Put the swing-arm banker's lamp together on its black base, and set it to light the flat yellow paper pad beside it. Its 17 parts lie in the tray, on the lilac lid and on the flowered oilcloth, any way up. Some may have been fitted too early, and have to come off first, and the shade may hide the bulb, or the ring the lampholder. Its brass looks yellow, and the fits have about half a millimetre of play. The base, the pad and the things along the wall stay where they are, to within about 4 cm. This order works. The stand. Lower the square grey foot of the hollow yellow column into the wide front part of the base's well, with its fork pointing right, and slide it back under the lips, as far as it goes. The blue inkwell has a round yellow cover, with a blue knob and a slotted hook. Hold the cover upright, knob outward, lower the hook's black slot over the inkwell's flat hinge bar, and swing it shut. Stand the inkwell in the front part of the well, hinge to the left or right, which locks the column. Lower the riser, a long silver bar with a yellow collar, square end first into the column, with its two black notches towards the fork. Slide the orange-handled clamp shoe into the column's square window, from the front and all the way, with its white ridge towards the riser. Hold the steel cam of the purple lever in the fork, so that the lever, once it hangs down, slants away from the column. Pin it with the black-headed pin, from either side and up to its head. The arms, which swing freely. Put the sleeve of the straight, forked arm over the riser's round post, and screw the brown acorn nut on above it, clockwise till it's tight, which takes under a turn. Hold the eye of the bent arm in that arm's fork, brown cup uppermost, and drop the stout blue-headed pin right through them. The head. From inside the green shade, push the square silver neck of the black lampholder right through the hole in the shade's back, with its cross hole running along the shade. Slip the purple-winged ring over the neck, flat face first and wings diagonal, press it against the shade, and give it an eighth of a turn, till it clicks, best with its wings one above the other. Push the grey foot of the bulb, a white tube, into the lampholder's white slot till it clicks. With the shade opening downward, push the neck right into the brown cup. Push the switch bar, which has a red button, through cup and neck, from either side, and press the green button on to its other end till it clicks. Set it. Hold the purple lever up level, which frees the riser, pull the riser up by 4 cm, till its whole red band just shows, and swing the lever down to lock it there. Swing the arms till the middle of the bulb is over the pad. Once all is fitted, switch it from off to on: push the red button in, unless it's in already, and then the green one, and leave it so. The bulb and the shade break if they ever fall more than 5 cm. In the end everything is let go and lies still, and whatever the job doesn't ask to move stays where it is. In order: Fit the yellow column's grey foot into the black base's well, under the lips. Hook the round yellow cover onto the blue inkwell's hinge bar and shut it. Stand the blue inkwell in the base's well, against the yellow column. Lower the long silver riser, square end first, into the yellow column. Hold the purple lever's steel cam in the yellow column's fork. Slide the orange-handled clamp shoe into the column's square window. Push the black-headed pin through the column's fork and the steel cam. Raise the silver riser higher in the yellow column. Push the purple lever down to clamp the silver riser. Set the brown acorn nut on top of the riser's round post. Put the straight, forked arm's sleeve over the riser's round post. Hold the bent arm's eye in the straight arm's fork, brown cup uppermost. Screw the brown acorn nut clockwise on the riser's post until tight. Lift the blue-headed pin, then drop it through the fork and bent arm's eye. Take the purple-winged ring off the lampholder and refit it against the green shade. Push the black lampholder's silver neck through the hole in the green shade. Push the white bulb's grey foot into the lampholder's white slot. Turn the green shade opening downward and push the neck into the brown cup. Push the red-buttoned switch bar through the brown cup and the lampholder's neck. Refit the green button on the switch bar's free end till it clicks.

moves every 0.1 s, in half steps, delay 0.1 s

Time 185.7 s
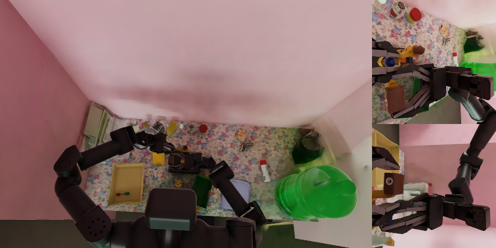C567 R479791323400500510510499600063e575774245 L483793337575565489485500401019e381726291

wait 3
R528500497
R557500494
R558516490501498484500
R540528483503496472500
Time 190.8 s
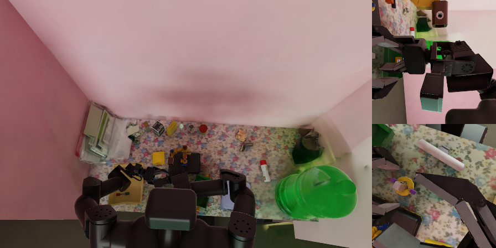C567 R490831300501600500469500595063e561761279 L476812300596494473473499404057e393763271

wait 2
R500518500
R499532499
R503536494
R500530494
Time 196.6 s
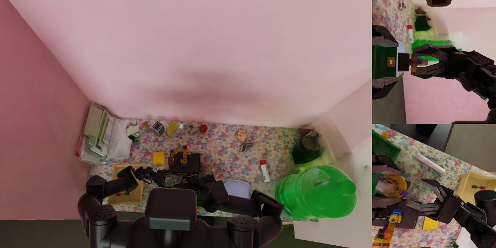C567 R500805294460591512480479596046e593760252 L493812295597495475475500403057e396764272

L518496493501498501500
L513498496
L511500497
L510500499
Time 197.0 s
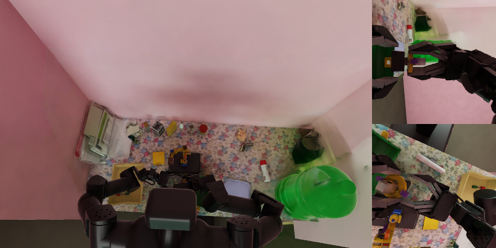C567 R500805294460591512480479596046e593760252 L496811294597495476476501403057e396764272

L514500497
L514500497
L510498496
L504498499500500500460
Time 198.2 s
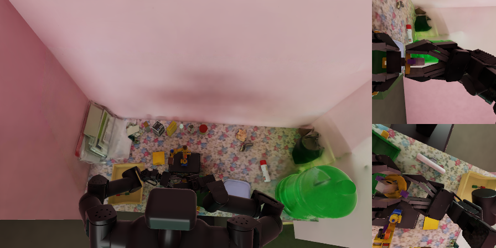C567 R500805294460591512480479596046e594760252 L499811294597495476476501403040e397764273

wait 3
R500500500501490501490
R500500500506480503490
R503500503508474500490
R503500503510474499490
R503500503513472499490
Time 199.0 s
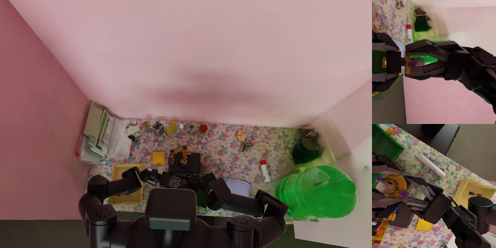C567 R500805294457590509466474590046e597757251 L499811294597495476476501403040e397764273

R503500503513472499490
R503502503513472496490
R503500503513472496490
R503500503514470497490
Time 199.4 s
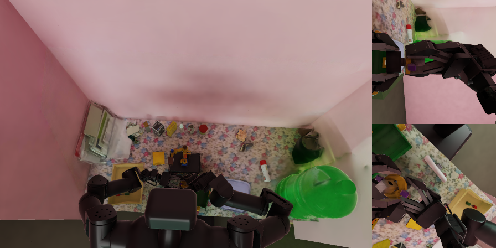C567 R500805294457590508446467577046e600752253 L499811294597495476476501403040e397764273

R503500503516470496490
R503500503516472496490
R501500501514470497490
R501500501514470497490
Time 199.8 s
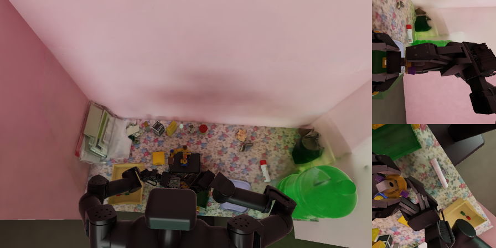C567 R500805294457590509432461562046e602749255 L499811294597495476476501403040e397764273

R503500503516470496490
R501500501508484497490
hold
hold
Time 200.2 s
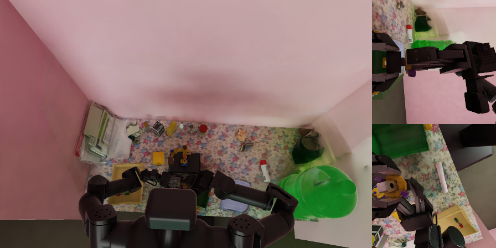C567 R500805294457590509422458547046e603747256 L499811294597496476476501403040e397764273

hold
R501498501
R501496501499498499490
R501496501
R500494503
R501492501
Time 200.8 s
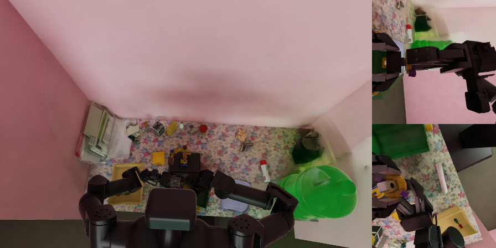C567 R500805294458590508422459547046e603747257 L499811294597495476476501403040e397764273

R504490501
R504488501
R506486500
R506484500
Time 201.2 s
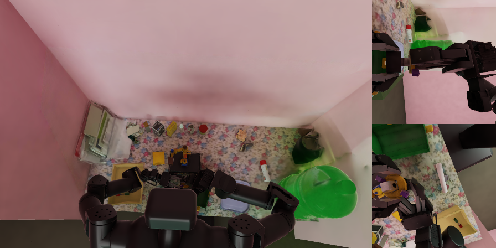C567 R501803294458590508422459547046e603746257 L499811294597495477477501403040e397764273

R506486500
R506488500
R506488500
R506486500
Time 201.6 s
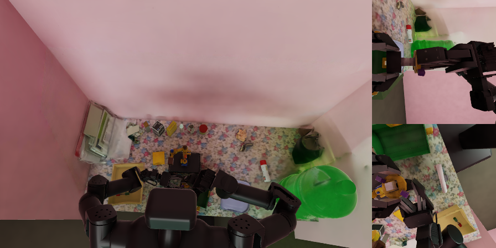C567 R502801293458590508422459547046e605745256 L499811294597495476476501403040e397764273

R506488500
R506488500
R506486500
R506488500
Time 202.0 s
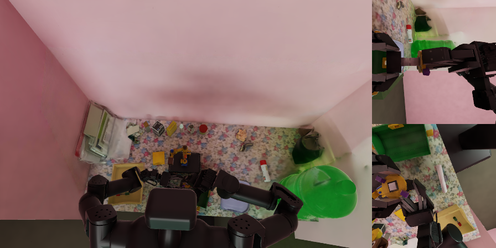C567 R503798293458590508422459547046e606743256 L499811294597495476476501403040e397764273

R506488500
R506486500
R504486501
R504492501
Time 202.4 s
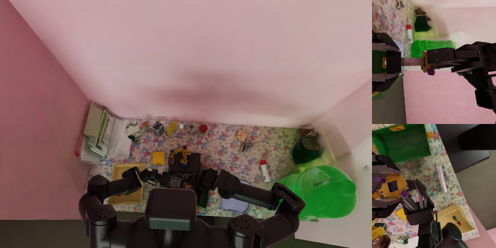C567 R504796293458590508422459547046e606742256 L499811294597495476476501403040e397764273

hold
hold
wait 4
R523496497497508500490 L510510496504502516490
R547492496493518501490 L520518494509502528490
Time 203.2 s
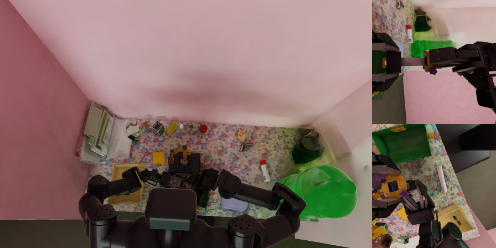C567 R505795293457590508422459548046e608740254 L499812293597498476476500403040e396763273

R562510494490528501490 L524510499511504531490
R568528494489534500490 L524508499510504533490
R547526490490524499490 L516500499507502518490
R547526490490522499490 L516500499507502518490
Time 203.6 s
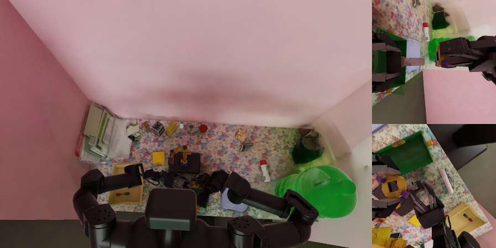C567 R516797293458590511433462564046e614733246 L504816292595521475475501403040e391757278

R557530491489530503490 L520516494509502528490
R549526493492524500490 L517500497507504518490
R551526491490522499490 L518502499507504518490
R557530491489530500490 L520514497509502528490
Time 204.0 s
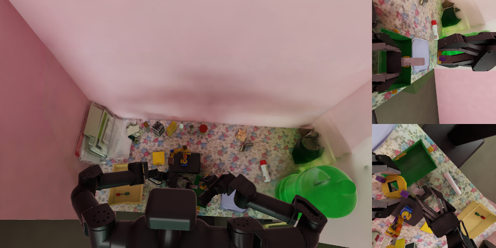C567 R526802291458590512448465578046e617726240 L506820292589539476473500404040e390752282

R549526496490524499490 L521502496507504518490
R549528493490522499490 L523498494507504518490
R559532494490530501490 L523512494509502528490
R551528494490524499490 L525500491506504517490
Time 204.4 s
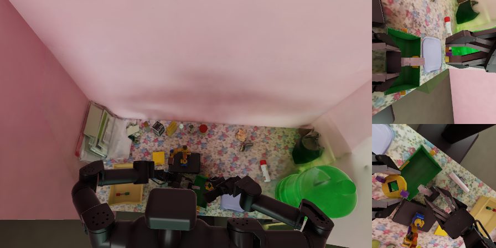C567 R536807291460590514465470589046e619720236 L510823291579557477472500404040e393749287

R551528491490524499490 L525500494506504517490
R558530493489530500490 L523514494507502527490
R552528493490522499490 L525500491507504518490
R549528493492522500490 L525502491506506520490e547486535
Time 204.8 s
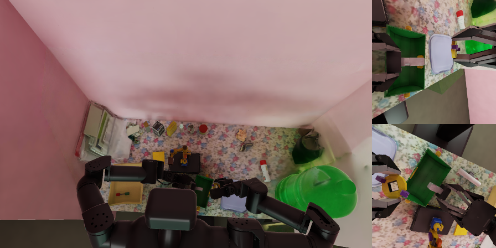C567 R546812290462591515480476595046e620715233 L513825290569569479470500404040e400747293

R559532491487530501490 L523514494507504527490e564486541
R551526491490524499490 L525502494507504518490
R549526493492524500490 L524510493507504518490
R558532490489530500490 L523526494507504527490
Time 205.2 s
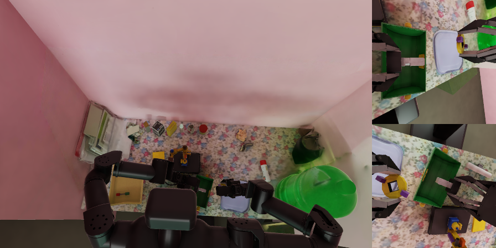C567 R555817289463592516499482598046e620712231 L516829290556581481470499405040e410746298

R554528491490522499490 L525516491506504520490
R549526490492522500490 L520520494504502510490
R559532491489532500490 L513538499503500508490
R551528491490524499490 L508534494501502507490
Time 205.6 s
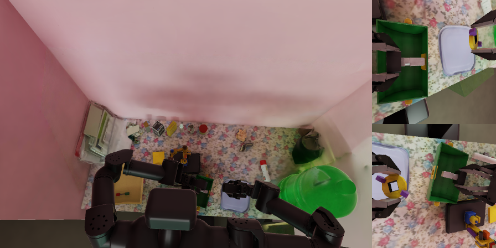C567 R564821289465592517515488598046e620710230 L519833290547587483469499405040e419747300

R547524493492520500490 L506532492
R547526493490524501490 L503534497
R551528491490524499490 L500534494
R528516494494512500490 L503520494
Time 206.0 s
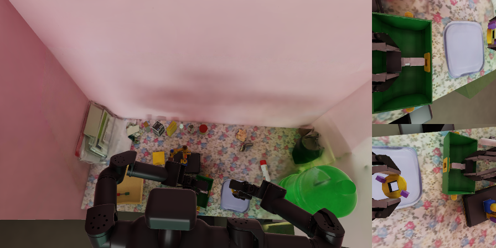C567 R575826288468593517534495594046e621709230 L519841290545588484468499405040e423749299

R521514493496510501490 L504506493
R524514493494512500490 L504500496
R527516493496512499490 L504498496
R520512494496510499490 L504498496e497510492
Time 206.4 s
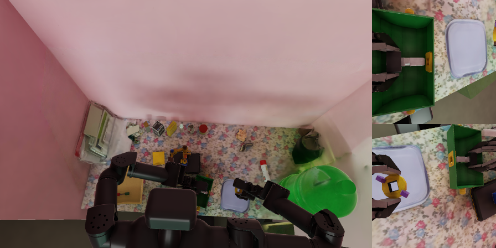C567 R579828287469594517540497592046e621709230 L519842289544588484468499405040e423750298

R516512493494508500490 L504498496e497512492
R514510494496506501490 L503500494
R513510496497506500490 L501500496
R514510494497506500490
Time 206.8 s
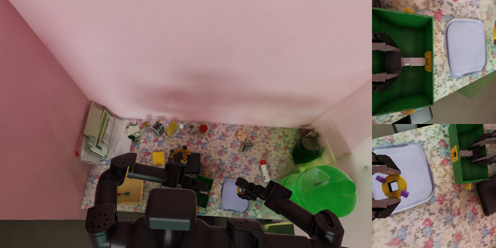C567 R582830287470594517545499589046e621710230 L519842289545588483468498405040e423752298

R511510494497506500490
R506508494 L503498497
R500506494 L503498497
R500504494
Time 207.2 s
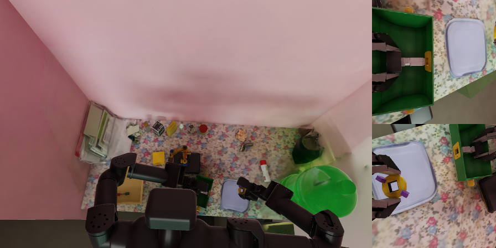C567 R584831287470594517547499588046e620710230 L519842289545588483468498405040e422752297

R500504494
R499504496
R499504496
R499504496
R500504497
R500504497
R501504496
R499502496
R499502496
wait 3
L503498500501498499490
L506498500
L507498499
L507500499
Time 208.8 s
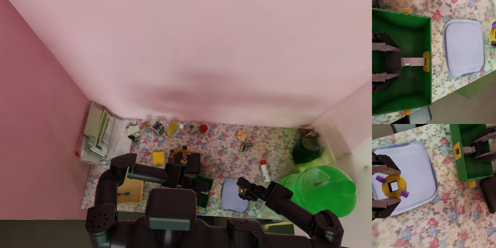C567 R584831286470594516547500588046e620710230 L520841289545588484468499405040e423752297

L508500497
L508500497
L513500496
L516500496
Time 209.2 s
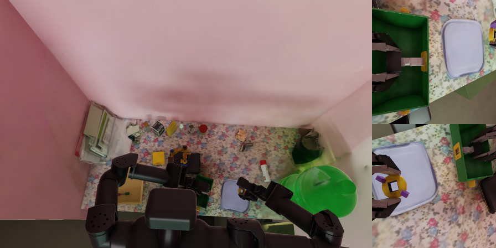C567 R583831286470594516547500588046e620710230 L522841288545588484468499405040e424753297

L514500494
L513500496e508512491
L513500496e510514490
L514500494
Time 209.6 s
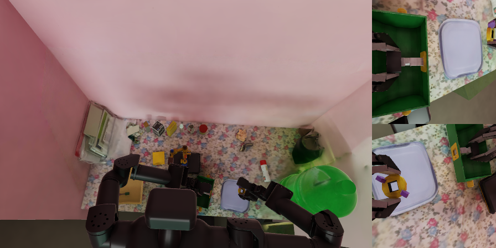C567 R583831286470594516547500588046e620710230 L524841288545588484468500405040e426754296

L514500494
L516500496
L513498496
L508498497
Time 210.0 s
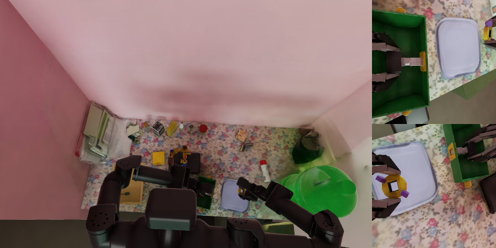C567 R583831286470594516547500588046e620710230 L527841287545588484468499405040e428755295

hold
hold
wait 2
L500502500501498501490
L499502499500496500490
